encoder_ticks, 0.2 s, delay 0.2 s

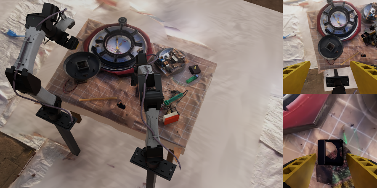R joints 33 121 82 -32 3 6, 392 -32 22, 30 15 -94, 44 -90 0, 70. L joints 13 74 94 -82 8 15, 268 319 313, 48 -2 -88, -7 -100 -2, 93. Camera -401 -417 1281, 48 24 -84, 45 -90 0
2420,3428,2982,1687,2077,2121,70,2190,2895,3118,1113,2134,2224,93

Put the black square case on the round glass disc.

2420,3428,2985,1685,2077,2121,66,2190,2895,3118,1113,2134,2224,94
